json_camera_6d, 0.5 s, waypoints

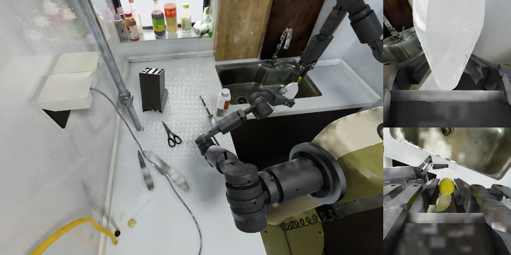R 516 -243 878, -1 57 82, 89 -37 26, 26. L 516 -167 982, 75 -13 65, 53 70 -48, 62. Camera 1008, 0 -57 -82
{"right": {"position": [0.516, -0.243, 0.878], "rotation": [-0.448, -0.736, 0.507, 0.894, -0.365, 0.259], "gripper": 0.026}, "left": {"position": [0.516, -0.167, 0.982], "rotation": [0.392, -0.707, -0.589, 0.534, 0.696, -0.481], "gripper": 0.062}}

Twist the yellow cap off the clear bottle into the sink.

{"right": {"position": [0.516, -0.252, 0.864], "rotation": [-0.889, -0.376, 0.260, 0.458, -0.725, 0.514], "gripper": 0.000}, "left": {"position": [0.514, -0.167, 0.983], "rotation": [0.391, -0.709, -0.587, 0.537, 0.694, -0.480], "gripper": 0.022}}
